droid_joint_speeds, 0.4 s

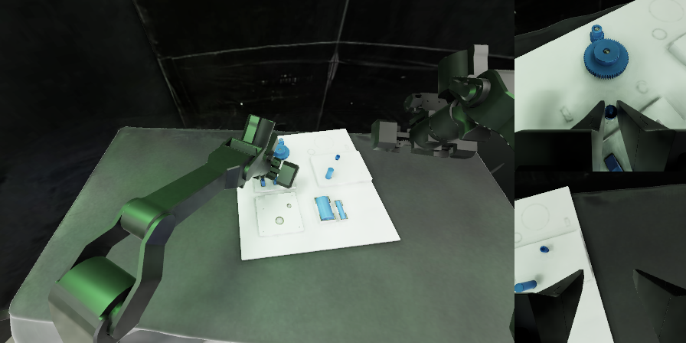R joints -7 128 125 -62 0 0, 529 -315 138, 42 -5 -91, -13 -99 0, 51. L joints -24 135 106 -21 0 0, 550 -1 40, 59 -27 -76, -42 -91 0, 10. Camera 175 -7 540, 57 6 -82, 5 -100 -4

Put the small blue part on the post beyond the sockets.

[0.00, 0.00, 0.00, 0.00, 0.00, 0.00, 0.42, 0.00, 0.00, -0.01, 0.01, 0.00, -0.01, 0.70]
